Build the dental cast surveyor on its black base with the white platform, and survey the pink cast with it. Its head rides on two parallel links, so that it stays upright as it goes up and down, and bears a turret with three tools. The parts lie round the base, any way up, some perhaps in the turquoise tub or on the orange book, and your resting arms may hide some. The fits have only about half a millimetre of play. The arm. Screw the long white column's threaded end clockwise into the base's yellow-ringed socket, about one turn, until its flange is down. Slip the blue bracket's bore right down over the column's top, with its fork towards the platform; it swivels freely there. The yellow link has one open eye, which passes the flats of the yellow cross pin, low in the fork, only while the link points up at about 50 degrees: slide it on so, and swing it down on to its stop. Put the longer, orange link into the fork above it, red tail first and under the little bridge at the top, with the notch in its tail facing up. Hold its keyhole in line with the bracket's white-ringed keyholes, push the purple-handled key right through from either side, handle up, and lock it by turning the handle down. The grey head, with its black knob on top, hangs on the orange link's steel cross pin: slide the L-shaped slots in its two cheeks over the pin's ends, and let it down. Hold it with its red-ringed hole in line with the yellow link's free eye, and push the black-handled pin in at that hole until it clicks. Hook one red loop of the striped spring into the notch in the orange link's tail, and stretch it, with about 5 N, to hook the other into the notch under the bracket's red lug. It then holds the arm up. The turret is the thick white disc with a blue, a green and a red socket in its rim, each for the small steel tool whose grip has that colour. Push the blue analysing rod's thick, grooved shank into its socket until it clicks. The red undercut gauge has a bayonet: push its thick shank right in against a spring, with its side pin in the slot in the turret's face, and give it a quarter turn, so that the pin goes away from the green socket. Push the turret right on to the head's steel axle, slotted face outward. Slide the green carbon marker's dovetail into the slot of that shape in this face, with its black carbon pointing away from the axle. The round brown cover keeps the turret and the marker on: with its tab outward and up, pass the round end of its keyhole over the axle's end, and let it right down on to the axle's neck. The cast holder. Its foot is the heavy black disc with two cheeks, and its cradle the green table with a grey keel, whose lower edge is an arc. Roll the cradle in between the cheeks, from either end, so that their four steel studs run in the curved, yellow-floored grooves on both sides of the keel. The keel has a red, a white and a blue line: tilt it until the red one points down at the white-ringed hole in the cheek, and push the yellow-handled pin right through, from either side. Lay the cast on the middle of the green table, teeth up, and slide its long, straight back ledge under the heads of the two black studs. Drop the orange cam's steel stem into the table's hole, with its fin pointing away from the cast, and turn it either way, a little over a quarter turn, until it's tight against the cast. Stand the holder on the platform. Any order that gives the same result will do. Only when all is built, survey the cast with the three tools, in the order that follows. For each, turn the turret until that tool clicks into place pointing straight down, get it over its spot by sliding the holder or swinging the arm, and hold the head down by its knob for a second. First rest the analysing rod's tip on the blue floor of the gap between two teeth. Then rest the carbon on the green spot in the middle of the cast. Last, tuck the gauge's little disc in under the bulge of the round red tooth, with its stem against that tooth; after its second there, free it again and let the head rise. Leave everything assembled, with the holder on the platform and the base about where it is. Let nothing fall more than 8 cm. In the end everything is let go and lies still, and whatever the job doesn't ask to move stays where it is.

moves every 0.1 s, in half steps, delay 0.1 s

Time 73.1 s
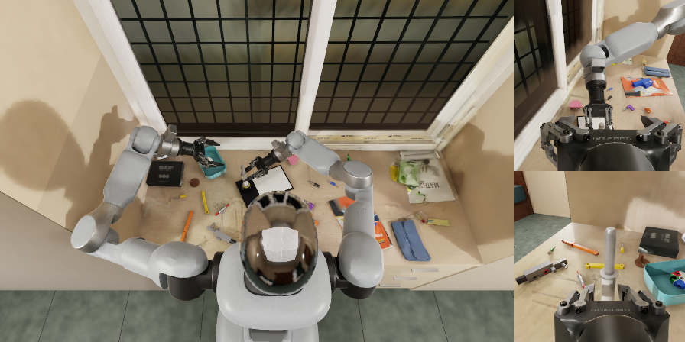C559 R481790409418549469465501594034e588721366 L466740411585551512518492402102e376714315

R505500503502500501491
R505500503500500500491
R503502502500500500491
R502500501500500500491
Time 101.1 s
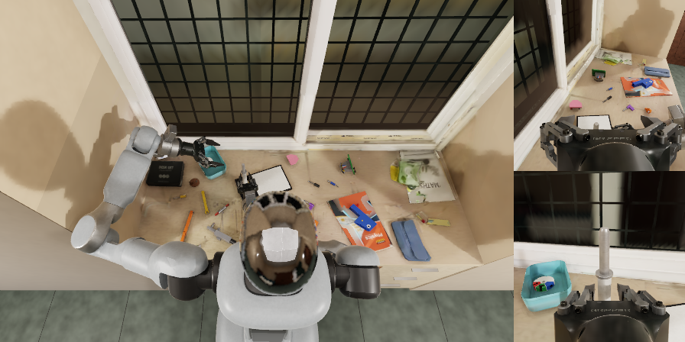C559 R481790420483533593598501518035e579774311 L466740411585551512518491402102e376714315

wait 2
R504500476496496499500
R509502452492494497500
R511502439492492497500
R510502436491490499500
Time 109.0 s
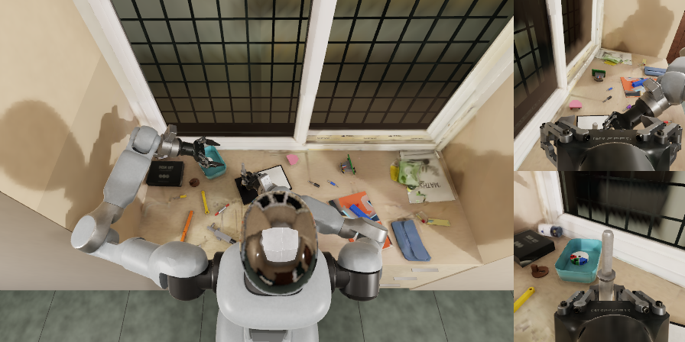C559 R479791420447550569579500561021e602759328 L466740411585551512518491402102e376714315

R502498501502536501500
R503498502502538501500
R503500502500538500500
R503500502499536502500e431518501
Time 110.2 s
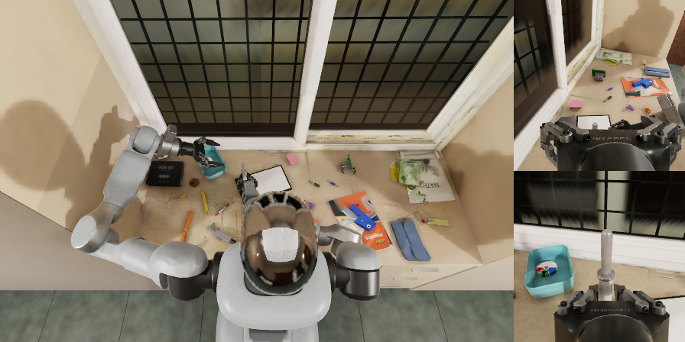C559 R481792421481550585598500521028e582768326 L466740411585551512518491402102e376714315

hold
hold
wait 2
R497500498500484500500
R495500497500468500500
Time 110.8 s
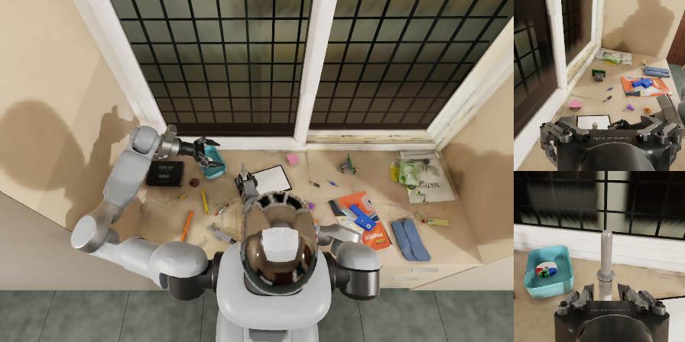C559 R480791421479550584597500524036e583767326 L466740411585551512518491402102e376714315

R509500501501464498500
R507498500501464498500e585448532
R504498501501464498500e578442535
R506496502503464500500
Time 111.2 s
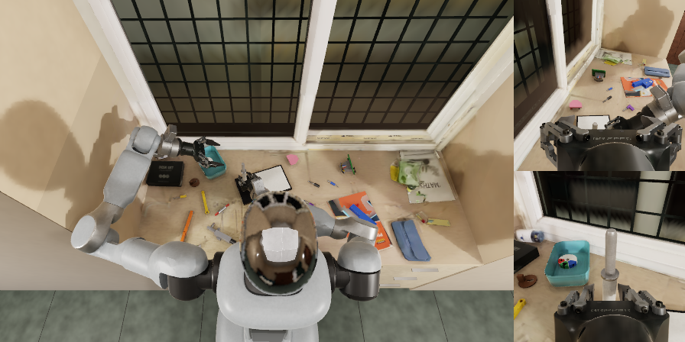C559 R478792420458550576588501548036e597760331 L466740411585551512518491402102e376714315

R504498501501464498500
R507500500501464498500
R508502503501464498500
R509504504501464498500
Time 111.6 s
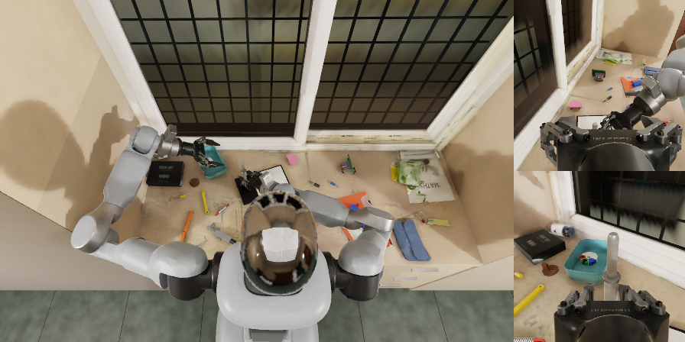C559 R477791418438549562571501570036e608749336 L466740411585551512518491402102e376714315

R509504504502464497500
R509504504502466497500
R509504504501466498500
R509506504501464498500
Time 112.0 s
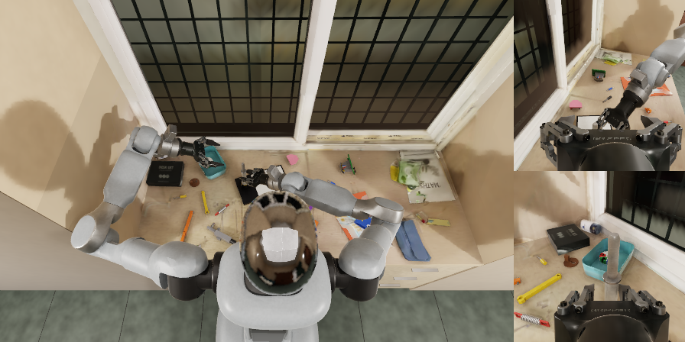C559 R477791416424549543550501587036e613740341 L466740411585551512518491402102e376714315

R508506506501464498500
R508506506500466497500
R505504506500480497495
R506504509501496498495
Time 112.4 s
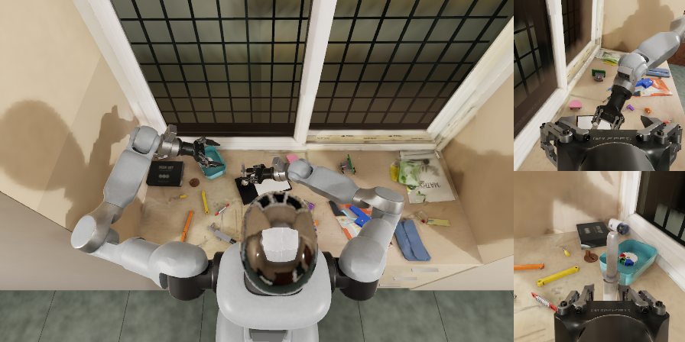C559 R478791416416549523527500596036e612734347 L466740411585551512518491402102e376714315

R501504498500500500495
R500504497500500500495
R500502497500500500495
R500502497500500500495
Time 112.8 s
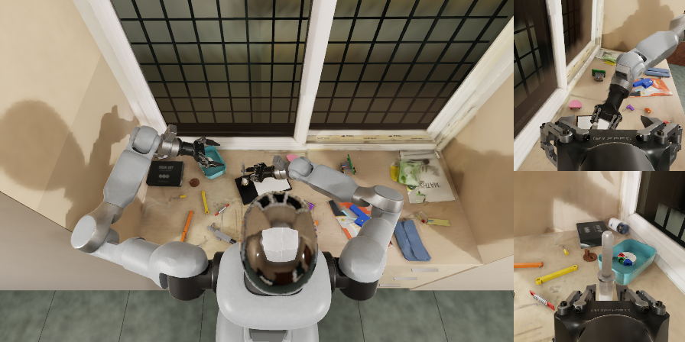C559 R479791417416549523526500597030e612733348 L466740411585551512518491402102e376714315

R500502497500500500495
R500502497500500500495
R500502497500498500495
R500502497500498500495
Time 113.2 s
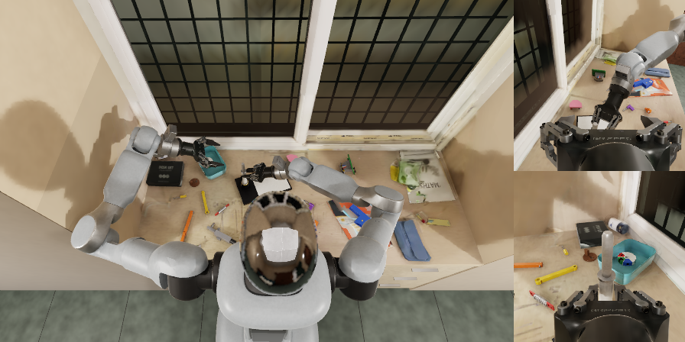C559 R479791417416549523526500596024e612733348 L466740411585551512518491402102e376714315

R501502498500500500495
R500502497500500500495
R500502497500500500495
R500502497500500500495
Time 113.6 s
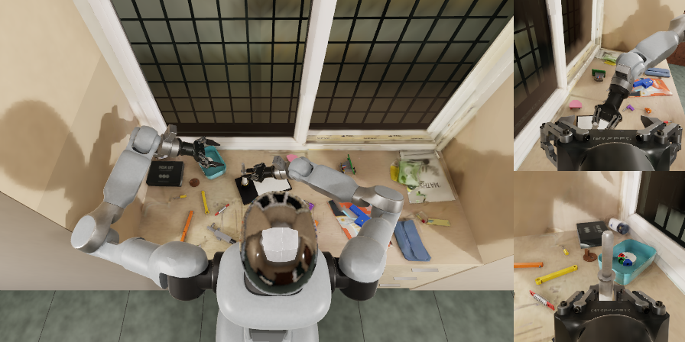C559 R479791416416549523526500597022e612733347 L466740411585551512518491402102e376714315

R500502500500516500508
R502502501500530500500
R502500497500536500500
R502500497498536499500e501546460
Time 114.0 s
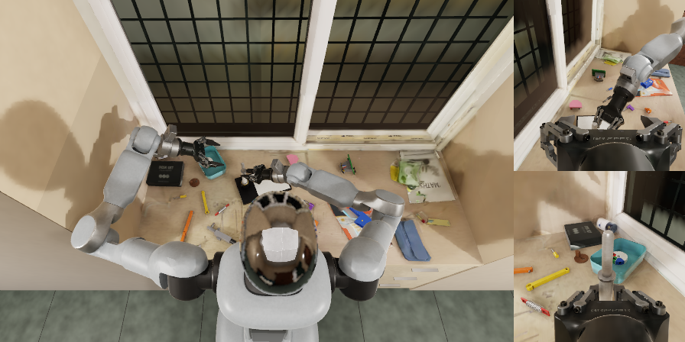C559 R478791418420549535540500592021e613737344 L466740411585551512518491402102e376714315

R502500497499536502500e493550461
R501498498499536502500
R500498500500536500500
R500498500500536500500
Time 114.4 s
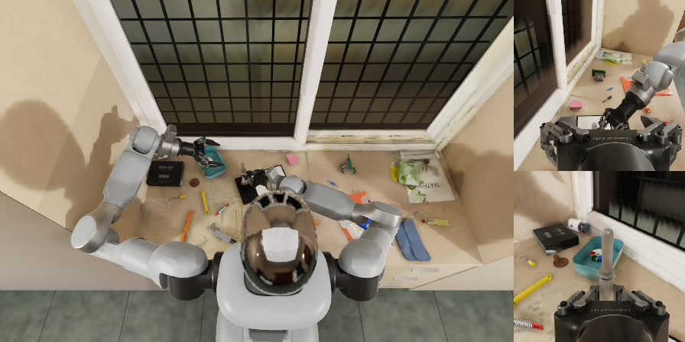C559 R479792419433550555563500578020e611746337 L466740411585551512518491402102e376714315

R500498500499536502500
R502498501500536503500
R502498501502536501500
R502498501500538500500
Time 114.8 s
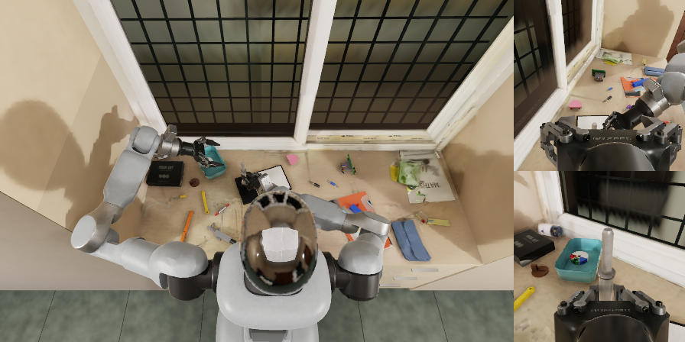C559 R479792420450549571581500558021e603755333 L466740411585551512518491402102e376714315

R502498501499538502500e438536491
R502498504499536502500e436530494
R502500504500536500500
R502500504500538500500
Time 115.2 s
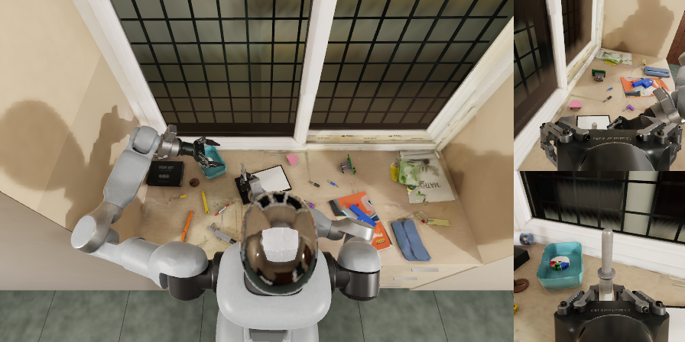C559 R480791420467550580593500538021e593762330 L466740411585551512518491402102e376714315

R502502504500522500500
R500502503500506500500
hold
hold
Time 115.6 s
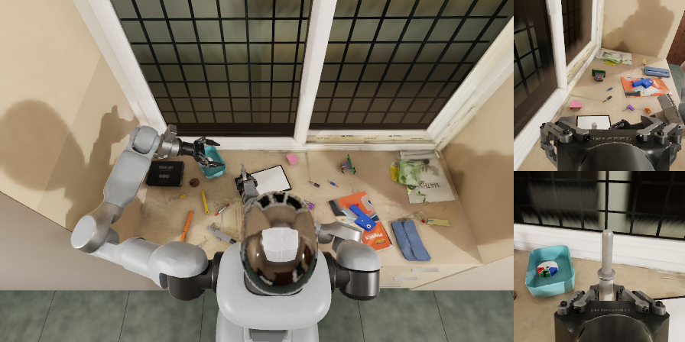C559 R480791421481550585598500522021e583766328 L466740411585551512518491402102e376714315

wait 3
R502502501500500500518
R502502501500500500518
R500500500500500500513
hold
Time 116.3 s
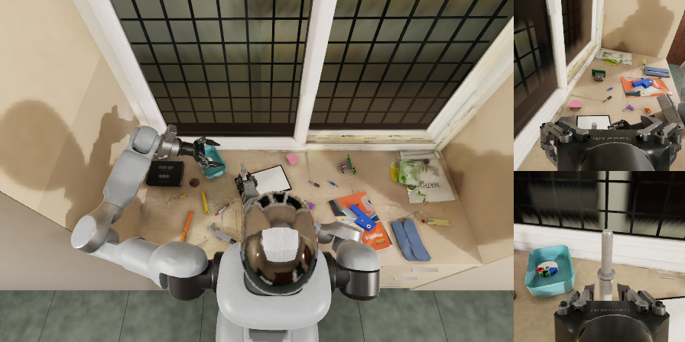C559 R480791421481550585598500522036e583766328 L466740411585551512518491402102e376714315

hold
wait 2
R505500479
R510498458500496500500
R510500444500492500500
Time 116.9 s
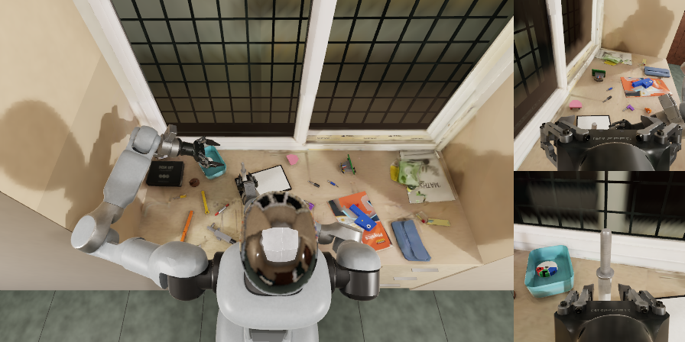C559 R481791419481549585598500522038e584767327 L466740411585551512518491402102e376714315

R512500445500494500500
R512500445500494500500
R510500444502494501500
R518502449502494501500
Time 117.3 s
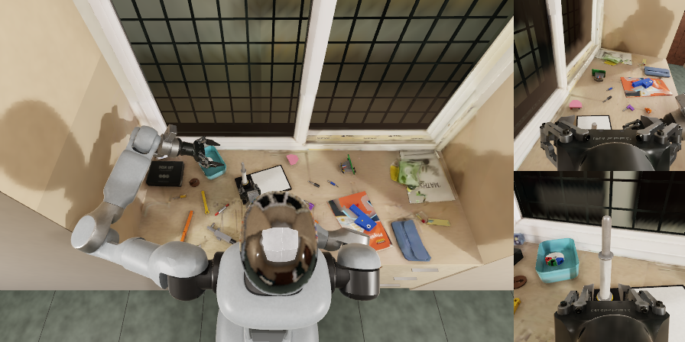C559 R483791410477549584597500526038e590767323 L466740411585551512518491402102e376714315

R523506450499492502500
R527508458499492502500
R524508466
R519508472500496500500
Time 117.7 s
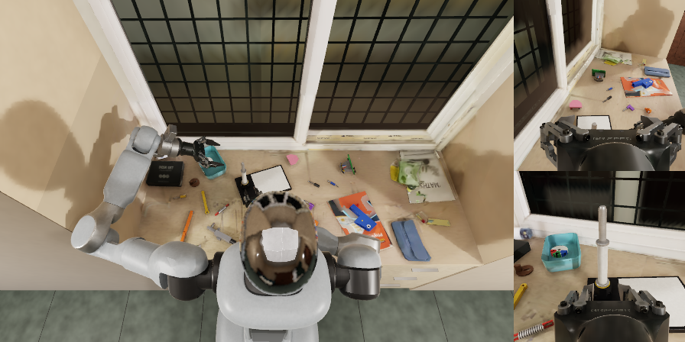C559 R487792401473548583595501530038e598766318 L466740411585551512518491402102e376714315

R510504482
R510504485
R509502484500496500500
R509504484
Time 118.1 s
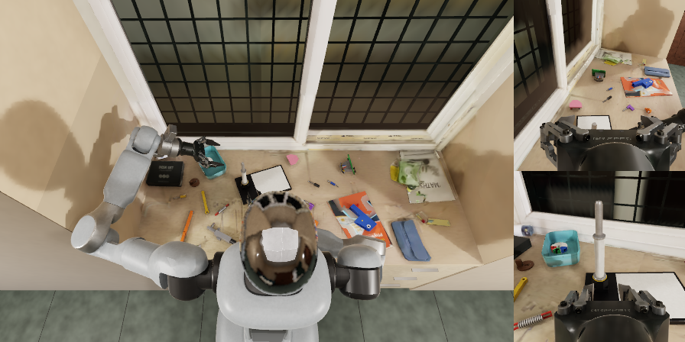C559 R491793397472548583595500532038e603765315 L466740411585551512518491402102e376714315

R509502487
R506502487
R506504487500496500500
R508504489
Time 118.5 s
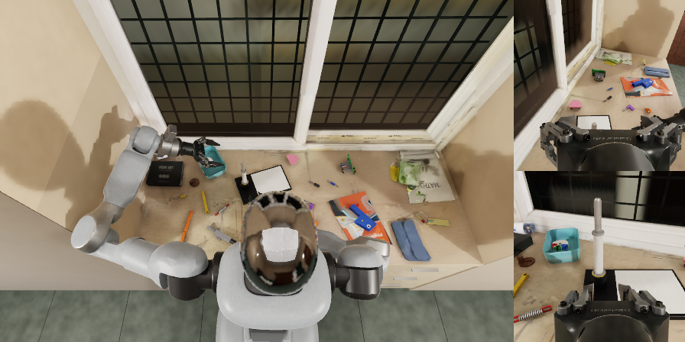C559 R492794395470548582594500534038e606764314 L466740411585551512518491402102e376714315

R509502491
R502500494
R499500494
R498500496
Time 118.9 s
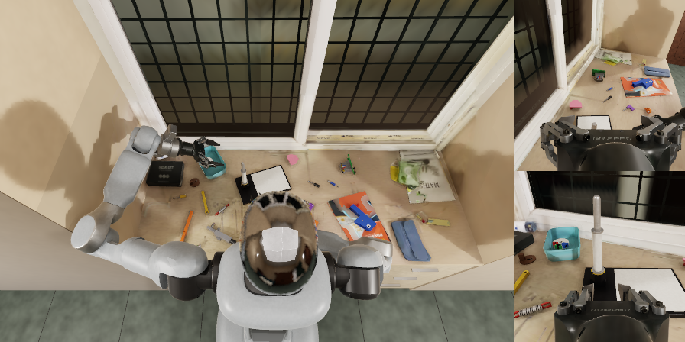C559 R494794394470548582594500534038e609762313 L466740411585551512518491402102e376714315

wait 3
R523490506
R545478512496498499500
R564468523495498497500
R565460526495498497500
R562462524495496497500
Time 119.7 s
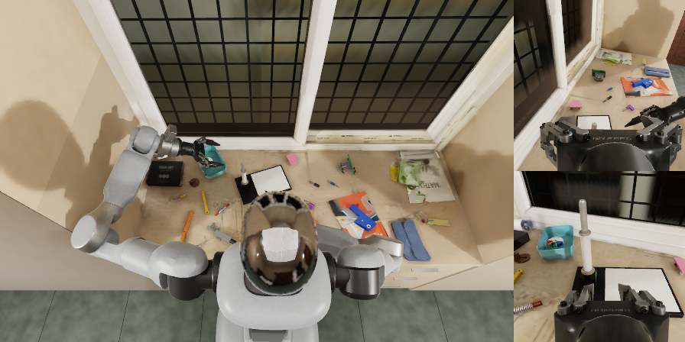C559 R502791396469552580593500536038e616757313 L466740411585551512518491402102e376714315

R562462524495496497500
R566464521495496494500
R567462520495496494500
R546470515
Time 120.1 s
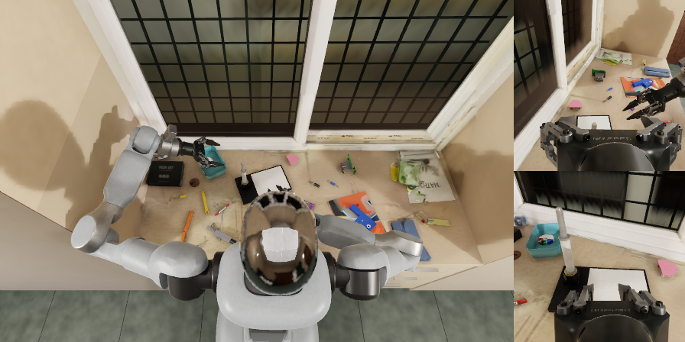C559 R513786399468557576592500539038e626749313 L466740411585551512518491402102e376714315

R549474514495498497500
R558478508489494495500
R577466519493496493500e556416497
R551474514496498495500e541432504
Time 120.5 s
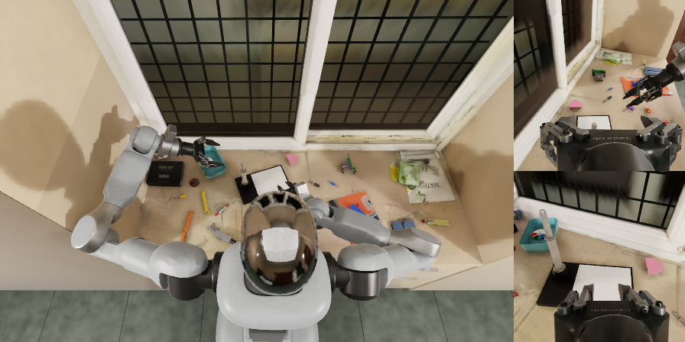C559 R523782401468562571591500542038e634739312 L466740411585551512518491402102e376714315

R551478511496496495500
R558482504492494494500
R580476512491496491500
R552480509495498494500
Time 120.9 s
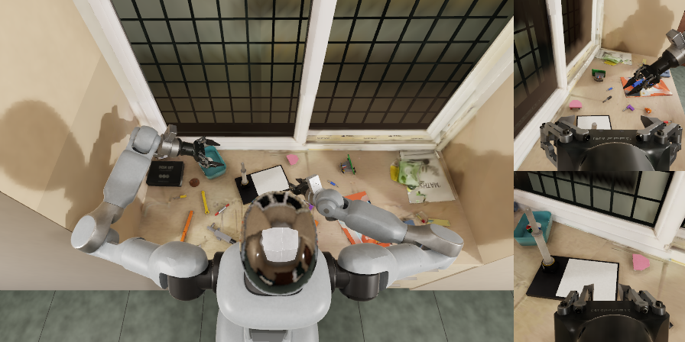C559 R536777402467568566589499546038e643724310 L466740411585551512518491402102e376714315

R556484507495498494500e525440486
R563488500490494493500e528430478
R588484507490496490500
R559490507492498494500
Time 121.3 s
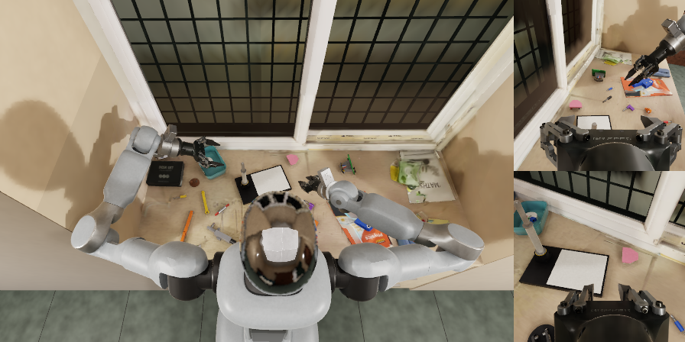C559 R545775402468572561587498549038e648714306 L466740411585551512518491402102e376714315

R558492504492498494500
R564496496490494493500
R585494501490496490500
R559494502493498493500
